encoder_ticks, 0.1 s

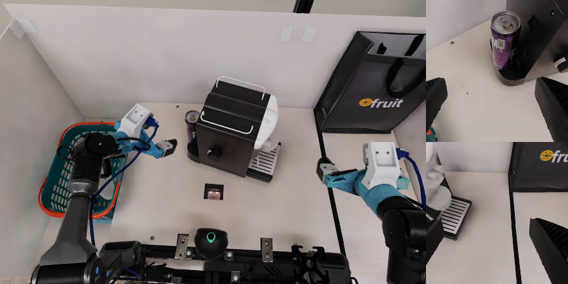R joints -3 41 -68 0 70 -3, 206 -291 493, 79 -3 -62, 1 -100 5, 93. L joints 5 67 -58 -38 52 56, 325 208 394, 62 -41 -66, -56 -83 -1, 93. Camera -93 28 1072, 51 2 -86, 5 -100 1
2012,2510,1278,2049,2842,2011,93,2109,2811,1384,1615,2642,2690,93

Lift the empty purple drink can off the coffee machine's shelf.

2012,2510,1278,2049,2842,2011,93,2114,2913,1361,1517,2645,2846,93
